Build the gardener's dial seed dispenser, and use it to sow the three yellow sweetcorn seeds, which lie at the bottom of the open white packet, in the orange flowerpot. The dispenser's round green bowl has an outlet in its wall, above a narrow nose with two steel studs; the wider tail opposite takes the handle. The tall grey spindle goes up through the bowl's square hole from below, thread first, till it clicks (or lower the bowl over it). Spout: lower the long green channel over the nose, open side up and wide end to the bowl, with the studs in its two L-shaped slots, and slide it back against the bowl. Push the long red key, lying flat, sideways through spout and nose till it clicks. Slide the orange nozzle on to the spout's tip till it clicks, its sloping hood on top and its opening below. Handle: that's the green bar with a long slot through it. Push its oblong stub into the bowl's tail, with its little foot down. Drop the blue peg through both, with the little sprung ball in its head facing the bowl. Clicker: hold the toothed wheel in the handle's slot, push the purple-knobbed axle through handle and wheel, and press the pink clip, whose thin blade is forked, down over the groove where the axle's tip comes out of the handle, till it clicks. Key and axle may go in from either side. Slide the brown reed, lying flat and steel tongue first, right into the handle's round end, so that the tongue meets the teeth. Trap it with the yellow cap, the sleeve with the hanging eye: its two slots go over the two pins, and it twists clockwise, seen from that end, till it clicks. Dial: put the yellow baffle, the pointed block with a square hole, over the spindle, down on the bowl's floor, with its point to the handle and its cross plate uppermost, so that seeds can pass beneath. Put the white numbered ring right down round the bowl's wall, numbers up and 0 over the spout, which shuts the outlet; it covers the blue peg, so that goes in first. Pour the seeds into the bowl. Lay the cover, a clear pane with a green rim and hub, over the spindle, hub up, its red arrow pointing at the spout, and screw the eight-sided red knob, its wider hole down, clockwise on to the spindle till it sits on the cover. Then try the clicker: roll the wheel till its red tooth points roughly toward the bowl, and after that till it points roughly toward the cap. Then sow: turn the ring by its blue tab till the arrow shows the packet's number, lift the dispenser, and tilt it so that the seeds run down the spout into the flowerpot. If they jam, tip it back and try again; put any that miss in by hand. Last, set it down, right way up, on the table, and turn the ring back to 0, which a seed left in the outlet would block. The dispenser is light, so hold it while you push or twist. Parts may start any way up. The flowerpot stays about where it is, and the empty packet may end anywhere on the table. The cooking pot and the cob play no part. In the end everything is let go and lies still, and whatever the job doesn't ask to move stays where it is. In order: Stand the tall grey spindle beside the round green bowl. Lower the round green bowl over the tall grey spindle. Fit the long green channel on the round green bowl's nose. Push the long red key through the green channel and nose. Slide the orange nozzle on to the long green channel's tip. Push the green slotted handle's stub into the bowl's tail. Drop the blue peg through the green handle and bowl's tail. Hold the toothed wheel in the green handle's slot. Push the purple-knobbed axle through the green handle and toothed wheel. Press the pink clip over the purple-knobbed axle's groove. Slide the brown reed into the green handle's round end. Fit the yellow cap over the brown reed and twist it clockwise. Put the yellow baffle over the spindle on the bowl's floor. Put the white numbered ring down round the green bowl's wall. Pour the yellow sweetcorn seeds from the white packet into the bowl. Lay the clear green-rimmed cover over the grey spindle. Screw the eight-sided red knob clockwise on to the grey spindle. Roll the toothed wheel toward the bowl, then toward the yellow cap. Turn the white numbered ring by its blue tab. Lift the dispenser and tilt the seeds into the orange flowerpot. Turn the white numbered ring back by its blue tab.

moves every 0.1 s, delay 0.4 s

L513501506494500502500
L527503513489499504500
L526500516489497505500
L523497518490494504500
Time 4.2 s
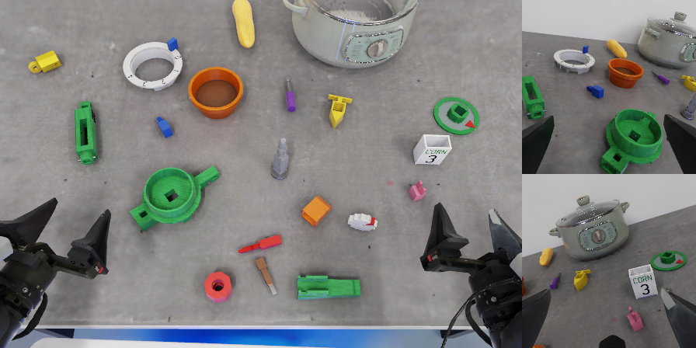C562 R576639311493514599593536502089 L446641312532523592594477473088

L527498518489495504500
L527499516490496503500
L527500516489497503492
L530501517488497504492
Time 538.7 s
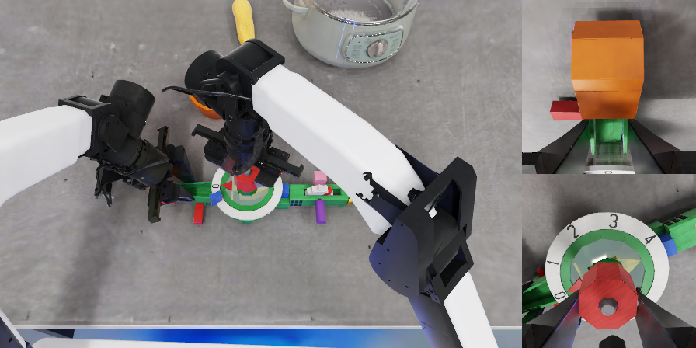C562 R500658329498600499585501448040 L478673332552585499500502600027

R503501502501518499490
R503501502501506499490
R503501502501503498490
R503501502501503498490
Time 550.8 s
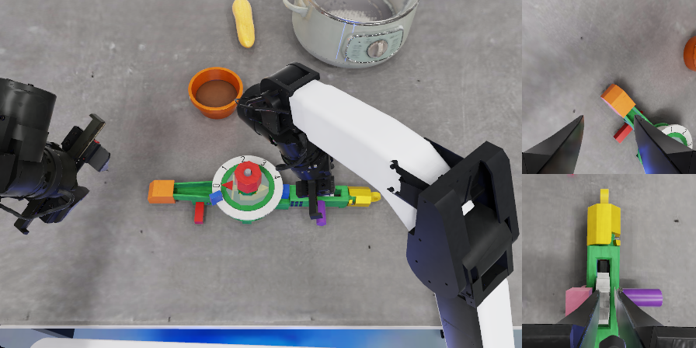C562 R533666329539592499498500400012 L448641323514591540560460569040

R500501503
R499500502
R504496502
R508492502
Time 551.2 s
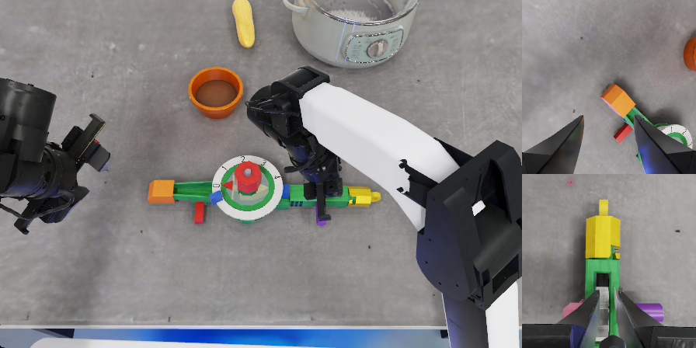C562 R536667329539592499498500400012 L448641323514591540560460569040

R507493502
R503497501
hold
hold
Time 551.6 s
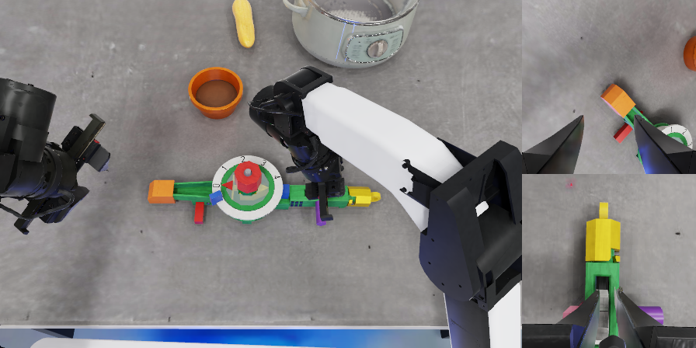C562 R536667329539592500498500400012 L448641323514591540560460569040

hold
R488497500
R476494500
R471498499500501500500
R473503497
R487508498
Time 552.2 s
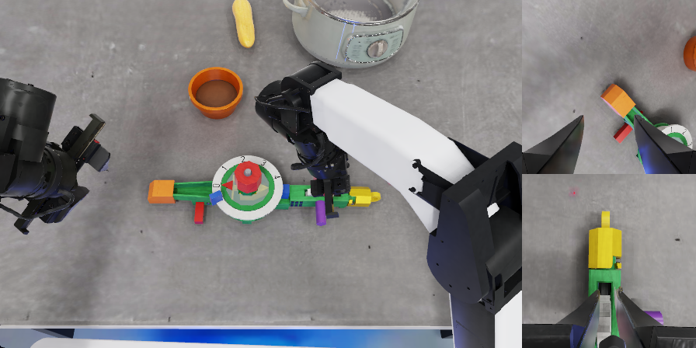C562 R537665330538592500498501400012 L448641323514591540560460569040

R498511498
R501508499
R499504501
R503501501
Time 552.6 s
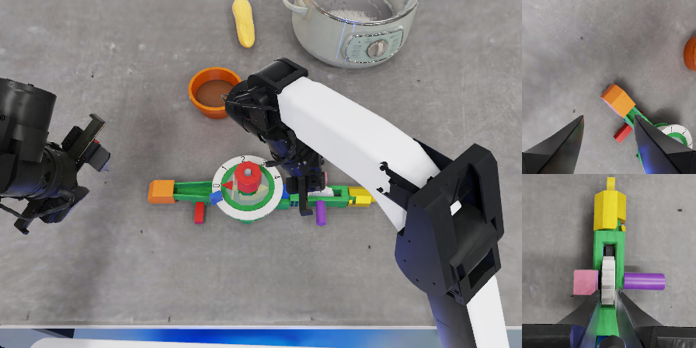C562 R528665330539592501499502400012 L448641323514591540560460569040

R506499501
R509498501
R510498501
R509499502
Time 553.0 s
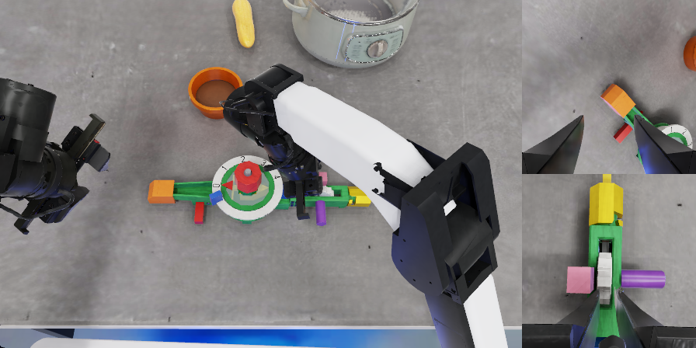C562 R528667329539592500499501400011 L448641323514591540560460569040

R508500502
R508501502
R508502503
R507504503
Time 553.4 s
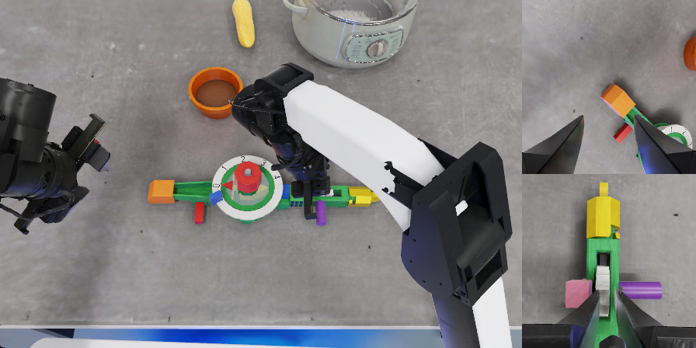C562 R531666329539592500498500400011 L448641323514591540560460569040

R506505503
R503503503
R500501503
R499500502
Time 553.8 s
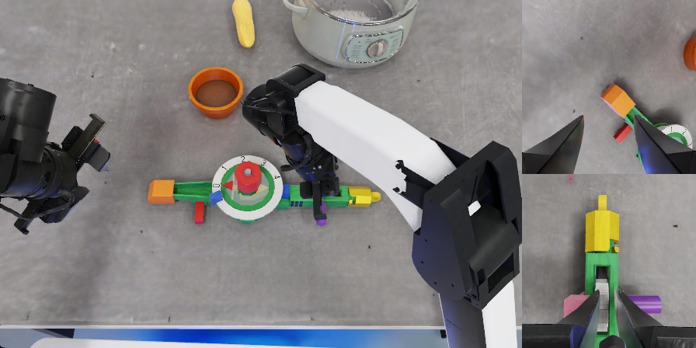C562 R534666329539592499498500400011 L448641323514591540560460569040

R504496502
R509492501
R508493501
R503497501
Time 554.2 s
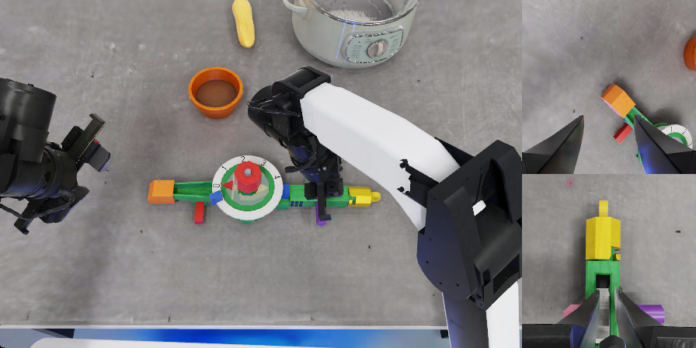C562 R536667329539592499498500400011 L448641323514591540560460569040

hold
hold
R488498500
R476495499
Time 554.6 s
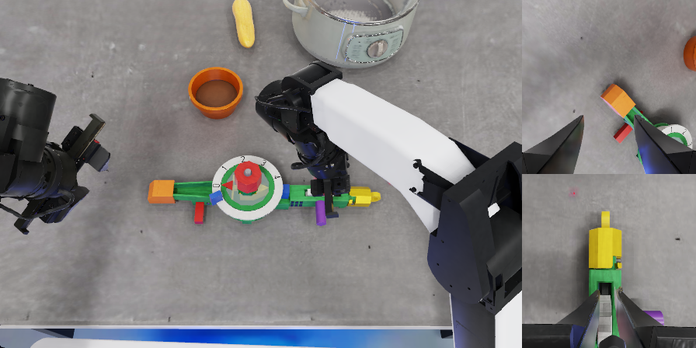C562 R538665330538592500497501400011 L448641323514591540560460569040

R471498498499501500500
R473502497
R488508497
R499511497
R502508499
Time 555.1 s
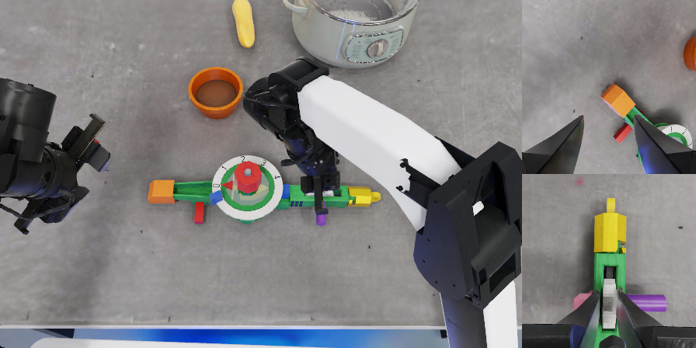C562 R532664331538592501499502400011 L448641323514591540560460569040

R499503501
R504500501
R507499501
R510498500
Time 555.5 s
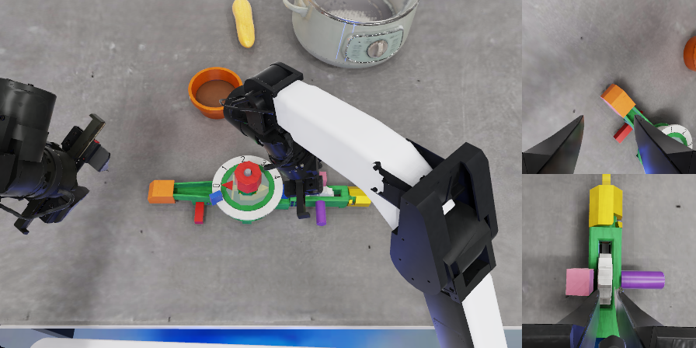C562 R528666330539592500498500400011 L448641323514591540560460569040

R510498500
R509499501
R508500502
R508501502
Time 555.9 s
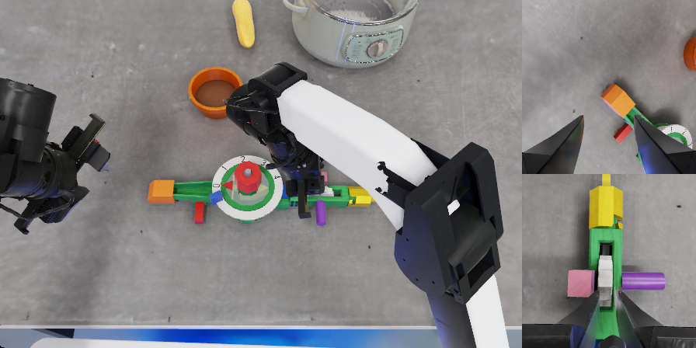C562 R528666330538592500498501400011 L448641323514591540560460569040

R509502502
R508503501
R507504502
R503503502
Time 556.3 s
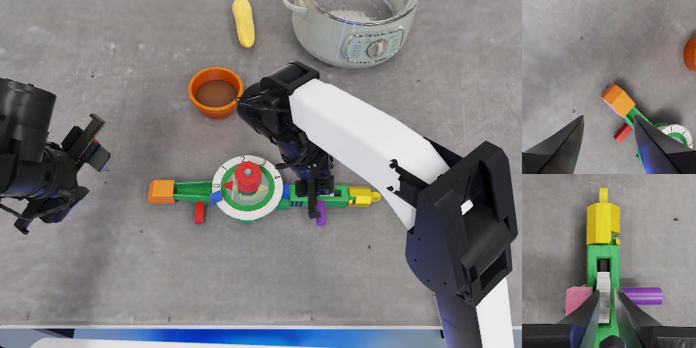C562 R532666329539592499497500400011 L448641323514591540560460569040

R501501502
hold
R504496502
R509492501
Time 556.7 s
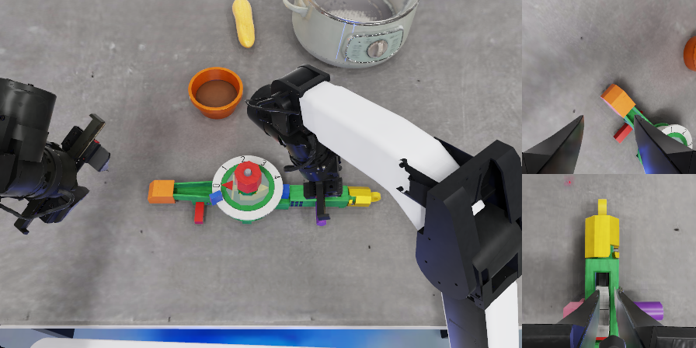C562 R535667329539592499497500400011 L448641323514591540560460569040

R508493501
R504497501
hold
hold
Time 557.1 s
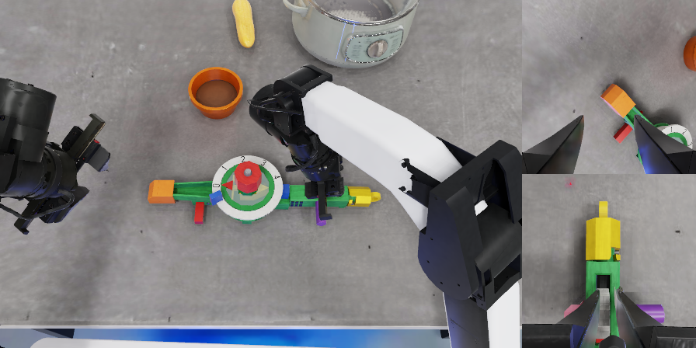C562 R536667329538592499497500400011 L448641323514591540560460569040

hold
R489497499
R476495499
R471498498
R472502497
R487507498
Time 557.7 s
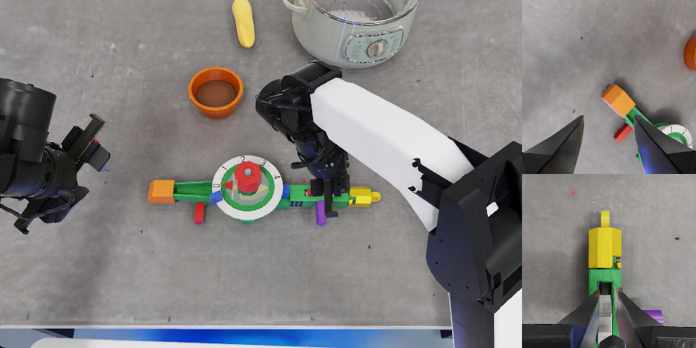C562 R537665330538592500497501400011 L448641323514591540560460569040

R498511498
R502508499
R499503501
R503500500
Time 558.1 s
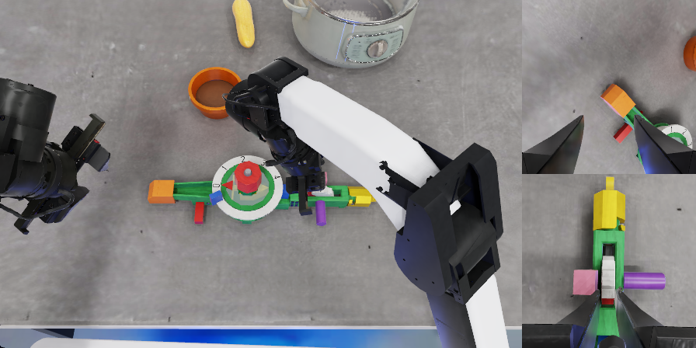C562 R528665330539592501499501400011 L448641323514591540560460569040

R507499500
R509498500
R510498501
R509499501
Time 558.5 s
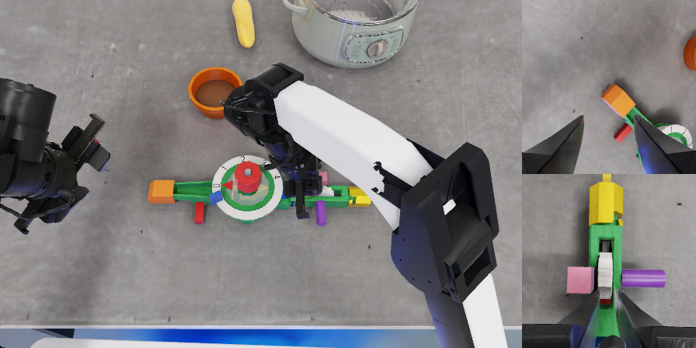C562 R528667330539592500498501400011 L448641323514591540560460569040

R509499501
R508500502
R508502502
R507504502
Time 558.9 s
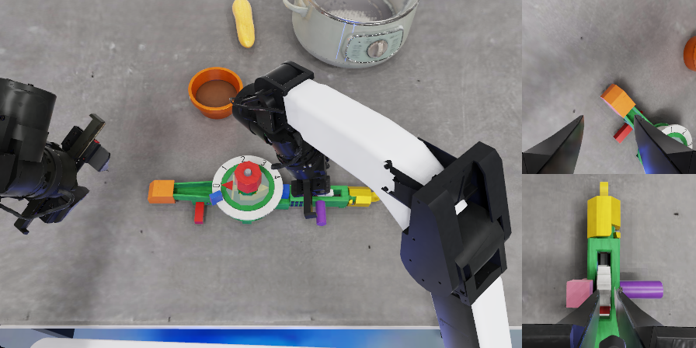C562 R531666329539592499497500400011 L448641323514591540560460569040

R506504502
R503502502
R500500502
R499500502
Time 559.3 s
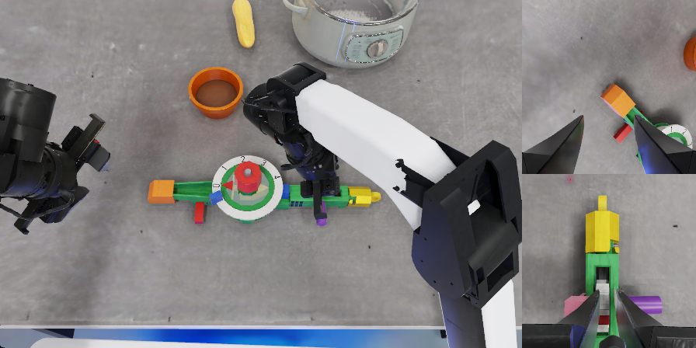C562 R534666329539592498497500400011 L448641323514591540560460569040

R504496502
R509491502
R507492502
R503496500
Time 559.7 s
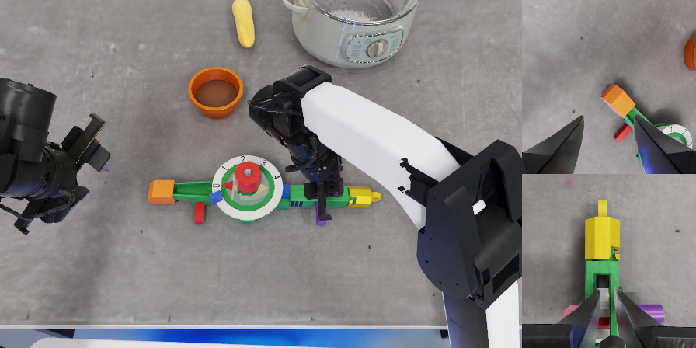C562 R536667329539592499497500400011 L448641323514591540560460569040

hold
hold
hold
hold
